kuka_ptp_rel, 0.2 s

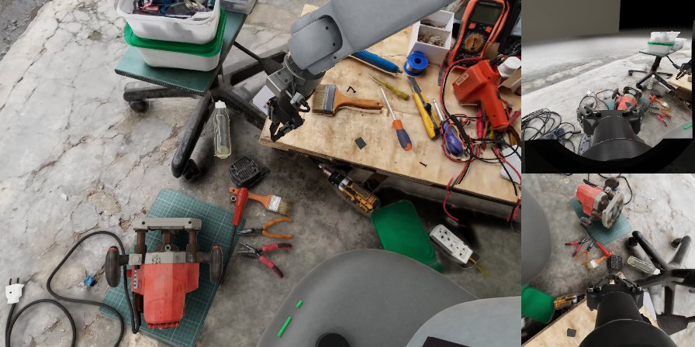R joints -134 -44 59 88 55 -14 -28, 472 -295 229, 10 21 -97, 98 -19 6, 12. L joints 109 -81 -75 -135 -12 33 47, 300 337 388, 78 -22 -58, -28 -96 -1, 97. Camera 241 40 961, 25 -30 -92, -77 -63 0

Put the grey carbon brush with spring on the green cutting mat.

R: PTP_REL {A1 -5.04, A2 -5.80, A3 3.04, A4 -1.61, A5 1.70, A6 -0.62, A7 2.46}
R: GRIP(0.3)
